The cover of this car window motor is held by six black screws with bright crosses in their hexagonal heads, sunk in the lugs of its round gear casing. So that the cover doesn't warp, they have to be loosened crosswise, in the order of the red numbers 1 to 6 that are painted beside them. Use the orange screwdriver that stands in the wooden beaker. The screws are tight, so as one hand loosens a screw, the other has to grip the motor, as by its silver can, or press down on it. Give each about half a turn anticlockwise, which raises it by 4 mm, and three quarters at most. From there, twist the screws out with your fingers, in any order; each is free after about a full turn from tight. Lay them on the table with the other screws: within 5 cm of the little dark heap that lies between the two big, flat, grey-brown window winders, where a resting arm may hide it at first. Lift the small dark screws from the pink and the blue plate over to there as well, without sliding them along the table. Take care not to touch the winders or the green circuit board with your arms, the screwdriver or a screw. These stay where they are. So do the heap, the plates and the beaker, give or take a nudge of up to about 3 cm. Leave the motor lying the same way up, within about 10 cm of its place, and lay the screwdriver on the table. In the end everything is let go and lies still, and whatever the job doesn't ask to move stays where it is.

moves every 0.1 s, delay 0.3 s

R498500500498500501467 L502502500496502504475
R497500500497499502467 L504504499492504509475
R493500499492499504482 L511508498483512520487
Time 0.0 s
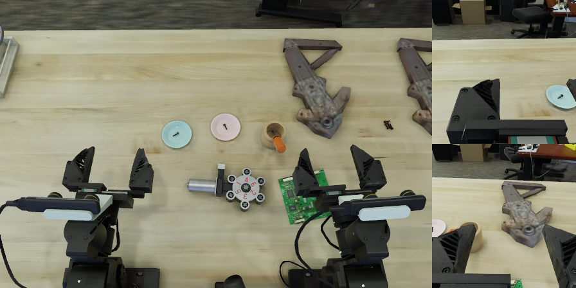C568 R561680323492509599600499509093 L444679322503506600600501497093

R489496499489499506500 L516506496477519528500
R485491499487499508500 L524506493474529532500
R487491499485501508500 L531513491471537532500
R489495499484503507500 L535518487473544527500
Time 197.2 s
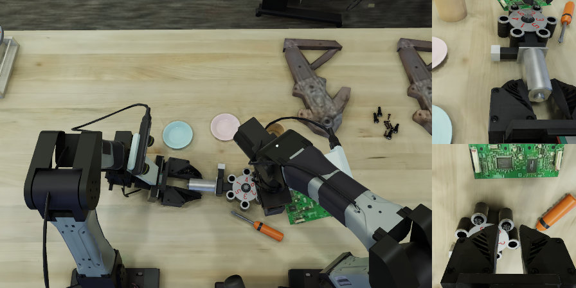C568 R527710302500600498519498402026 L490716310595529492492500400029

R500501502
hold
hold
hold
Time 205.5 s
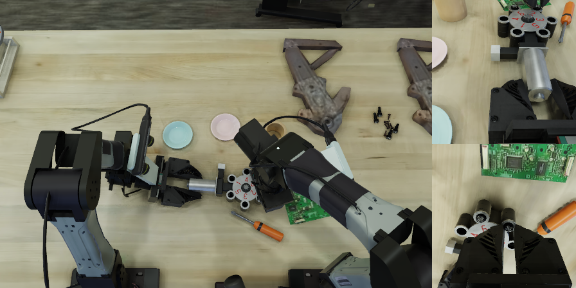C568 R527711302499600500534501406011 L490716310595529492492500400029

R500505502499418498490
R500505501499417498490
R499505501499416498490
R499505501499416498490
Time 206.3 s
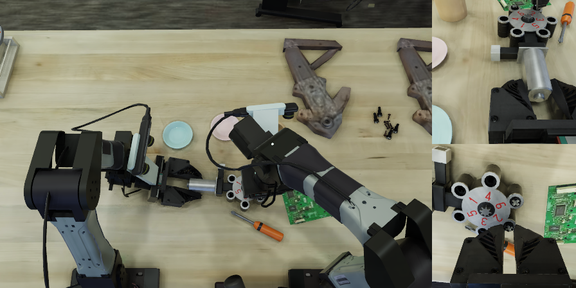C568 R526710303498600500597502523011 L490716310595529492492500400029

R500504499499415498490
R501504499499416498490
R501504498499416498490
R501504498499419498490
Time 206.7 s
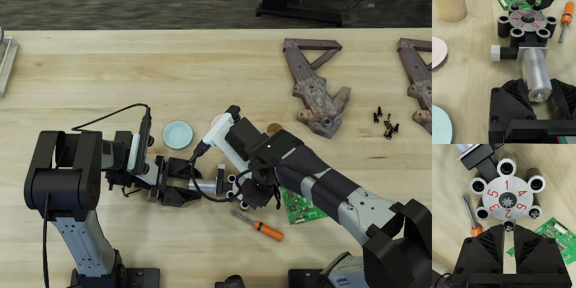C568 R525710303499600500551501586011 L490716310595529492492500400029

R502504498500423498490
R502504499500436498490
R502504499500448499490
R502494499499465498490
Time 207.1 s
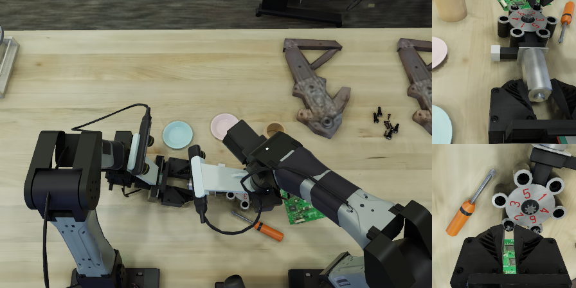C568 R525710302499600499475500597011 L490716310595529492492500400029

R502485499499478499490
R500469500500488499490
R500454500500493499490
R505456502501501499490 L500501501503501501490
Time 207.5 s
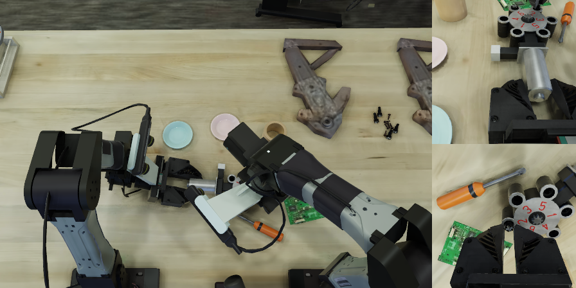C568 R525709302500600500433500575011 L490716310595529492492499400029

R511465503501507499490 L500501501504501501490
R531480508504524498490 L500501501504501501490
R547487517507539498490 L500501501504501501490
R563489530514555500490 L500501501503501501490
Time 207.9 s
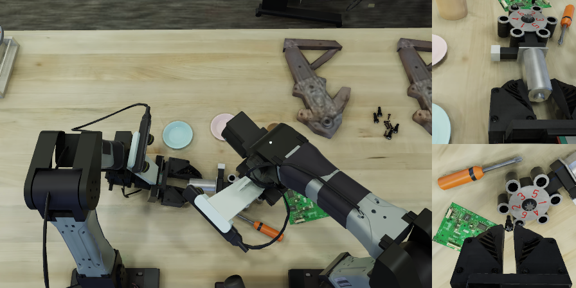C568 R525700305501600503429499570011 L491716310595529492493496400029

R570492536518564501490 L500501501503501501490
R572493542523569504490
R570492547527570507490
R570492550530570511490
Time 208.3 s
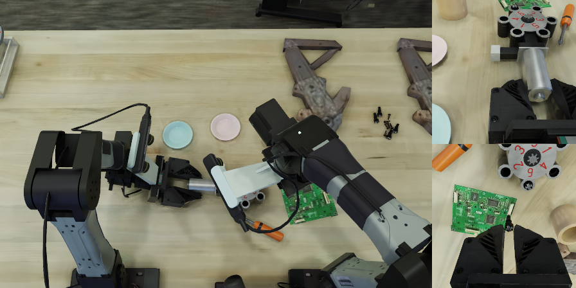C568 R541698311507599509460494592011 L491716310595529492493497400029

R569490554533569513490
R568489558536567517490
R568488561539566519490
R568488563541564522490
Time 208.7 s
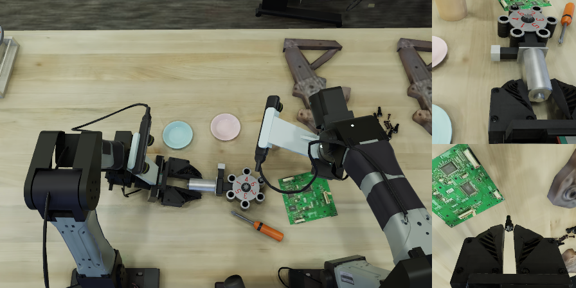C568 R567699323517596522531474591011 L490716310595529493493499400029

R568490565543562525490
R566496565545558528490
R565499566546555529490
R554507562543545527490
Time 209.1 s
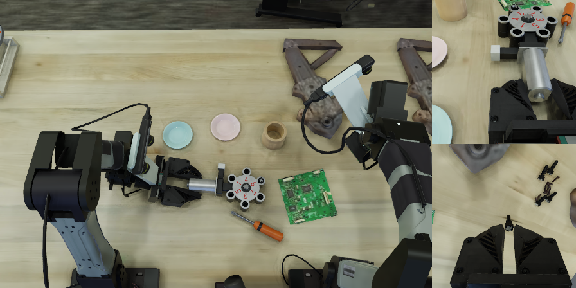C568 R593699335526589537583460538011 L490716311595529492492499400029

R544512558540537523490
R527511548533524517490
R517507540526515511490
R508499533520507506490
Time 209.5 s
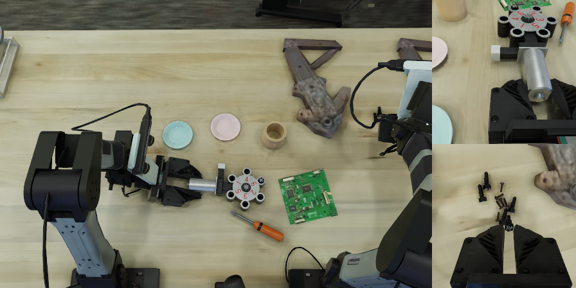C568 R614706347532582548594479474011 L491716311595529492492499400029

R502501524514503504490
R501498517510501503490
R501493516509500502490
R500493514507499502490
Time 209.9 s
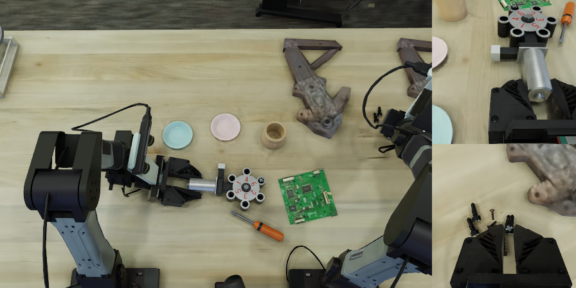C568 R620713354533576556589494455011 L491716311595529492492499400029

R500493513507499502490
R500493513506499502490
R500493513506499502490
R500493512506499502490
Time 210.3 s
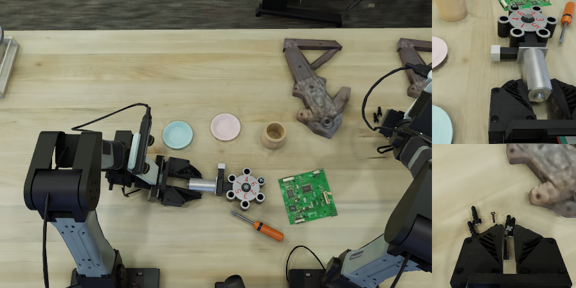C568 R620713355533574558589496454011 L491716311595529492492499400029

R501493510505500501490
R502493507503500500490
R502494505
R502494504
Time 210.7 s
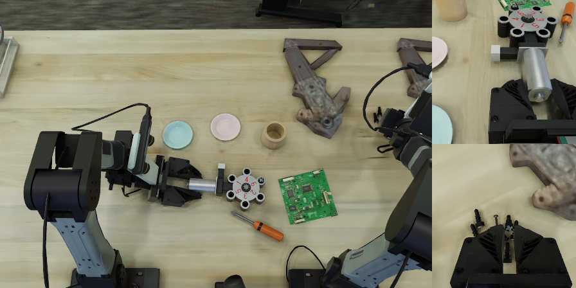C568 R619713356532573560589499455011 L491716311595529492492499400029

R502494504
R502495503
R501497502
hold
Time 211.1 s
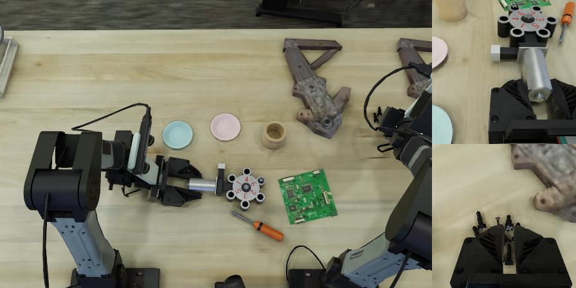C568 R619713357531572562589500455011 L491716311595529492492499400029

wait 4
R500503499500500500506
R500505499
R500506499500500500509
R499507499
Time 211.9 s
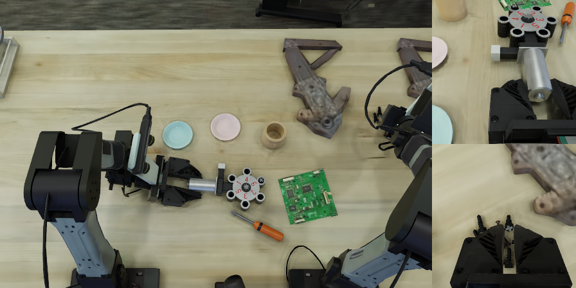C568 R620711358531572562589500455011 L491716311595530492492499400029

R499507498499500500514
R499506498499500500507
R499506497
R499506497
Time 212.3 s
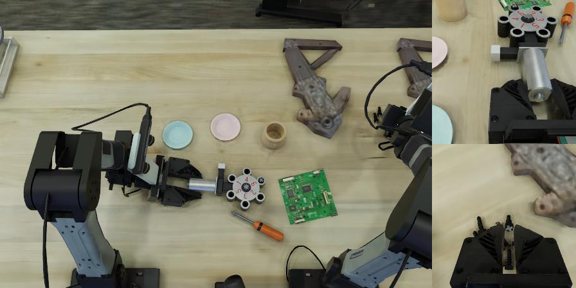C568 R620712359532571563589500455014 L491716311595530492492499400029

R499506496
R499506496
R499506496
R498505496
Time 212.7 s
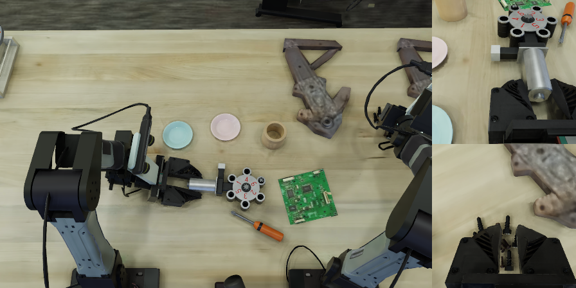C568 R620712359532571563589500455019 L491716311595530492492499400029

R499504496
R499490497
R500476498
R492468495498501503500
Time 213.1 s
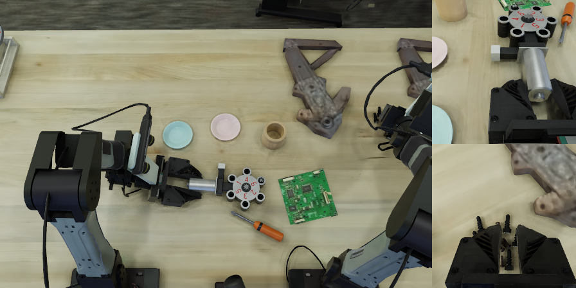C568 R620713359532571563589500455019 L491716311595530492492499400029

R486456494498503505500
R467458487494509511500
R447470478488513518500
R428487465481518525500
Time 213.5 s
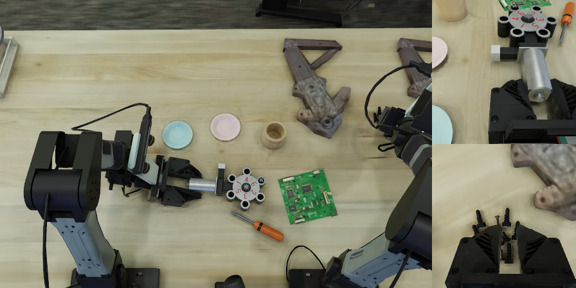C568 R619711357530574560589501454019 L491716311595530492492499400029

R421498452475523528500
R419500442471528528508
R419498439469530526508
R420497437469532523505
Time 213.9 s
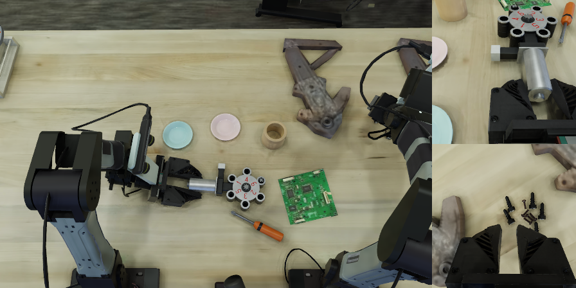C568 R603703355523583551584510446019 L491716311595530492492499400029

R421501435468533521500
R419504433472534517500
R419502434476534514500
R419497437483535509500
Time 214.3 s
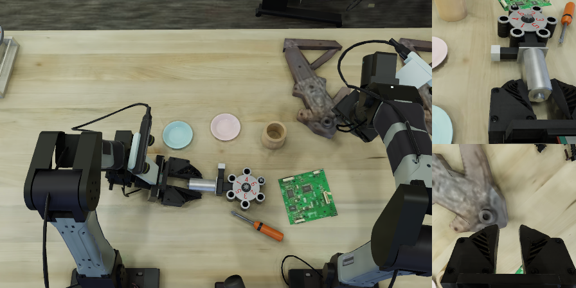C568 R577702344509596526566513426026 L491716311595530492492499400029

R421496439488535506500
R431494442491534503500
R441491449494533502500
R461498462495529501500
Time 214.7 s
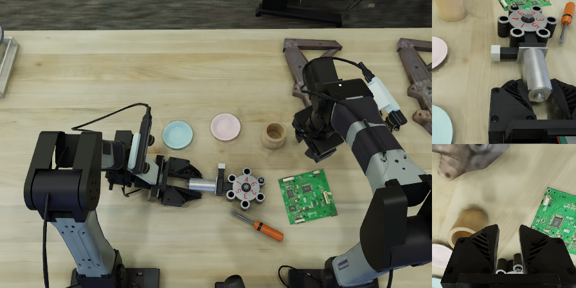C568 R550705330501600506544506410026 L491716311595530492492499400029

R476506468495524500500
R491509477496517499500
R499507485497511499500
R502503490497506499500
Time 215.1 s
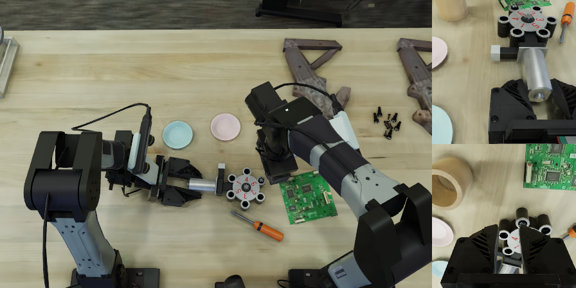C568 R528705318498600503522503403026 L491716311595530492492499400029

R504502490497503499500
R504502488497501498500
R505504487496501498500
R506502487496500498500
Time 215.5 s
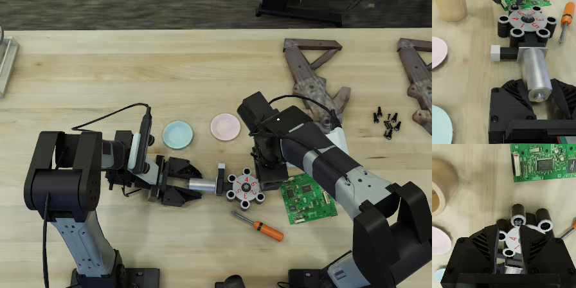C568 R526709316498600503511503401026 L491716311595530492492499400029

R506502487496500498500
R506502487496500498500
R506502487496500498500
R506502486495500498500
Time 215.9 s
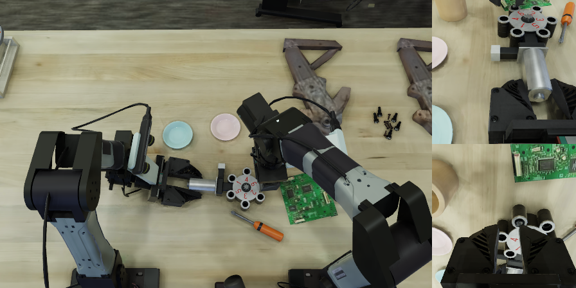C568 R526710316498600504510504401026 L491716311595530492492499400029

R506502486495500497500
R506502487495500498500
R506502487496500498500
R505501488496500498500
R505502488495500497500
R505501489495500497500
R505501490496500497500
R505501491496499497500
R504501495497500498500
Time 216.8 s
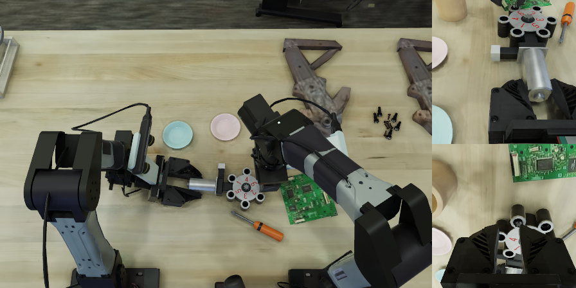C568 R526710316497600504509504401026 L491716311595530492492499400029

R499499505
R497498508503500502500
R497498508503500502500
R497498508503500502500
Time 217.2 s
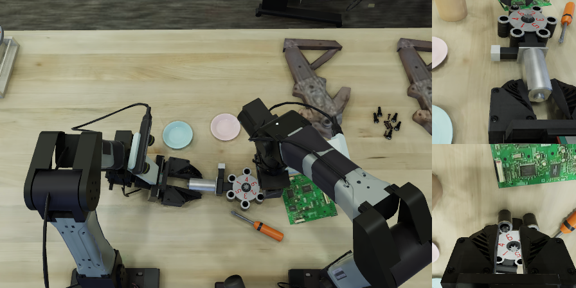C568 R528710311501600498510498401027 L491716311595530492492499400029

R496498508503500502500
R496498507
R496498507
R496498507
R496498507
R496494506
R496490505
R498487503
R499486501
R503490497
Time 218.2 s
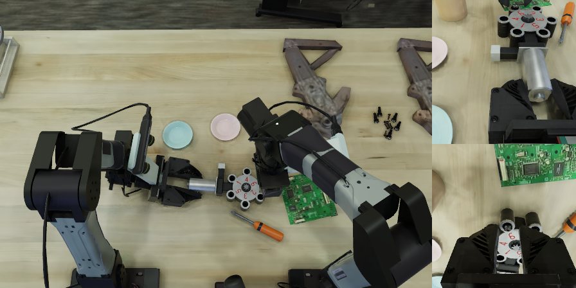C568 R528710313500600499510499400027 L491716311595530492492499400029

R504493494
R505495494
R506495495
R506496495
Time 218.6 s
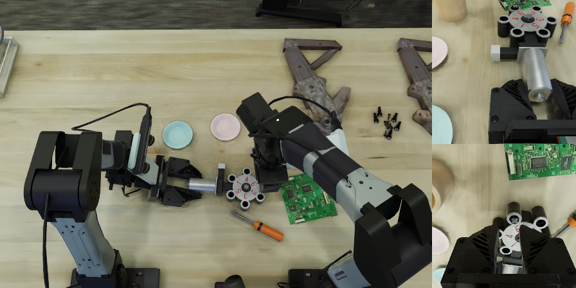C568 R526708315499600501510502400027 L491716311595530492492499400029

R506497496
R505499495
R504500495
R504501495
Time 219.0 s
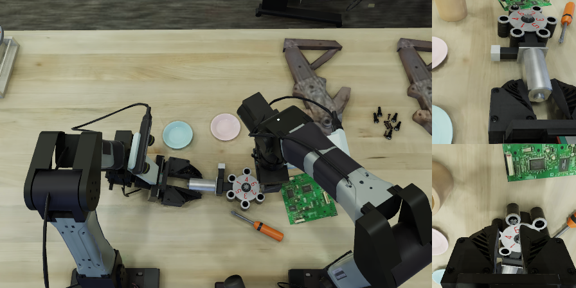C568 R527708314499600501510501400027 L491716311595530492492499400029

R504501495
R504501495
R504501495
R504501495
R503500496
R502499498
R501497499
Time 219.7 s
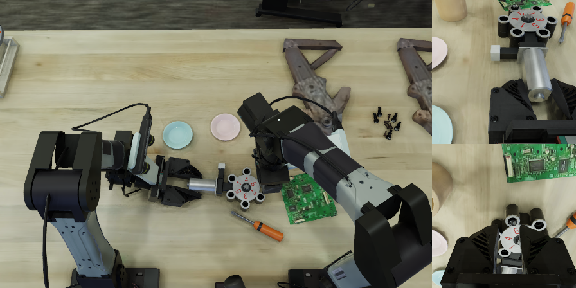C568 R527708314499600500510500401027 L491716311595530492492499400029

R500497499
R500498499
hold
hold
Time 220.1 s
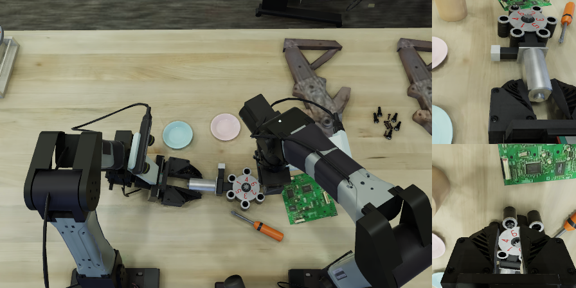C568 R528708313499600500510500401027 L491716311595530492492499400029

hold
R500503499
R500506499
R500508499
R499508501
R498506502
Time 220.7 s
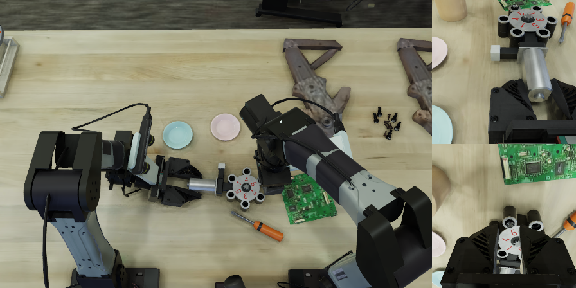C568 R528708313499600500510500401027 L491716311595530492492499400029

R497503503
R497502503501500500491
R498502503501500500491
R498502503500500500495
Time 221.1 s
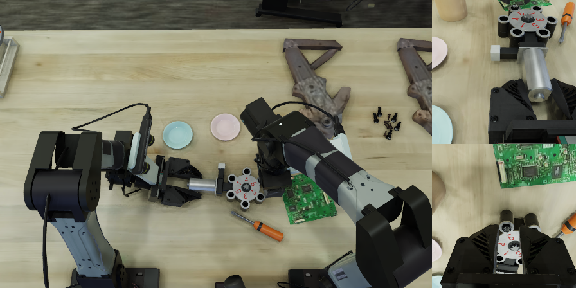C568 R529710312500600499510499401027 L491716311595530492492499400029

R499501503
R498501502
R498501502
R499502502
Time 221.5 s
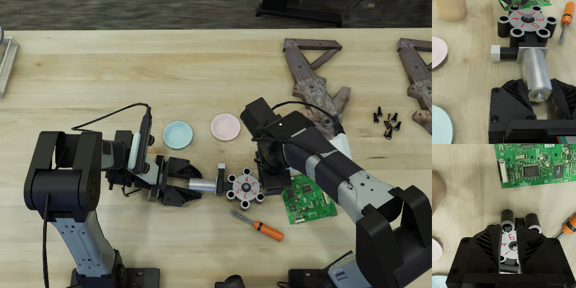C568 R529710312500600500510500401018 L491716311595530492492499400029

R499503502
R499503502
R499502502
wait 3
R500501500500500500482
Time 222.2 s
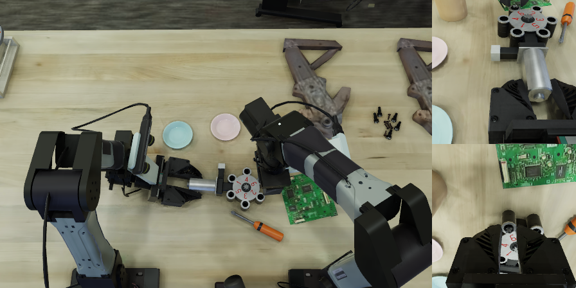C568 R528711313500600500510500401018 L491716311595530492492499400029

R499501501500500500482
R499501500500500500489
R499501500500500500489
R499501501500494500489
R500501501500487500490
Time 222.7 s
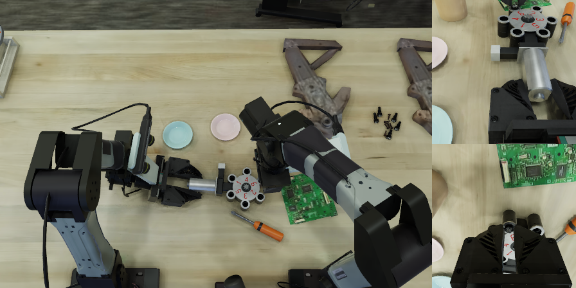C568 R528711313500600500510500401011 L491716311595530492492499400029

R500501501500469500490
R499501501500453500490
R499500501500437500490
R499500501500427499490
R499500501499421499490
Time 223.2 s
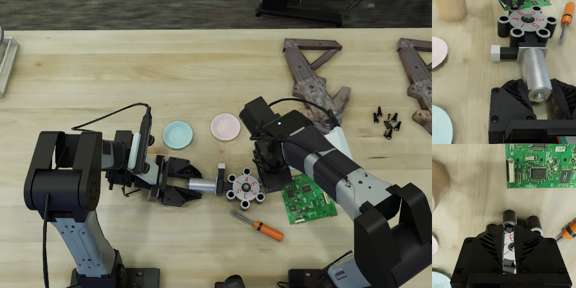C568 R528711313500600500525500403011 L491716311595530492492499400029

R499500500499418499490
R500500500500417499490
R500500499500416499490
R500500499500415499490
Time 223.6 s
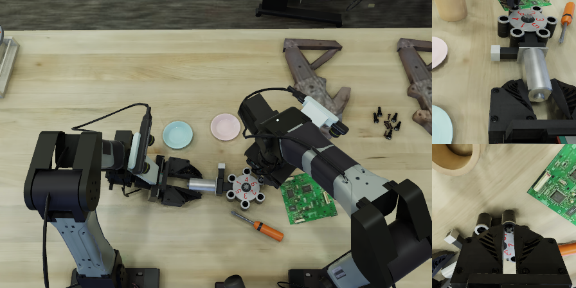C568 R528710314499600500579501439011 L491716311595530492492499400029

R501500499500415498490
R502500498500415498490
R503500498500415498490
R503500498500415498490
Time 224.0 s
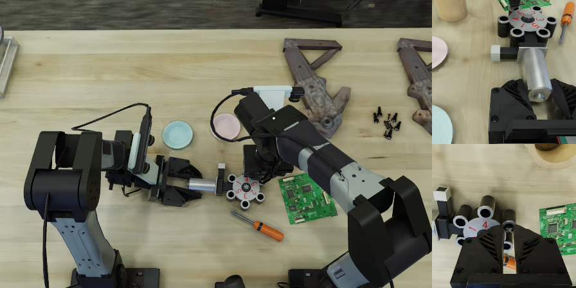C568 R526710314498600500599502513011 L491716311595530492492499400029

R504500498501416498490
R505500498501416498490
R505500498501415498490
R506500498501415497490
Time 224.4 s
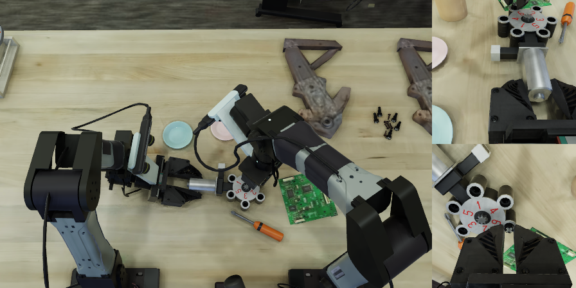C568 R525710314498600499559502581011 L491716311595530492492499400029

R506500498502415498490
R507500498502420498490
R507500499502425499490
R506499500502439499490
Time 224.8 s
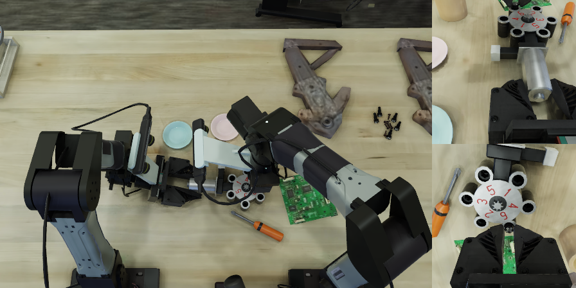C568 R525710312499600497483502599011 L491716311595530492492499400029

R505499501503451499490
R504487501503468499490
R503475502503481499490
R503463502503490500490
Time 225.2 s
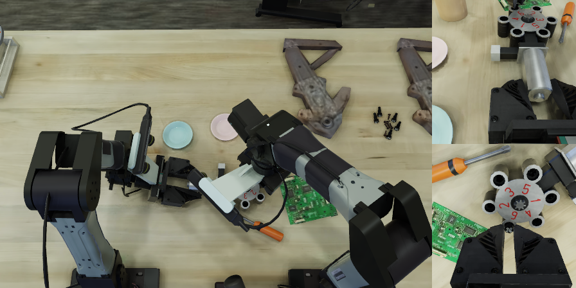C568 R526709312500600497425502566011 L491716311595530492492499400029

R503453502503494500490
R510461504505503499490
R517472502505510498490
R538485505507529497490
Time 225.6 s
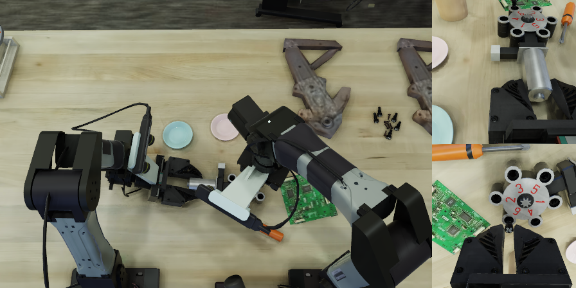C568 R526705313501600498414502550011 L491716311595530493493499400029

R552491512510546497490
R566493519515561499490
R569494525520569501490
R570494530524573505490
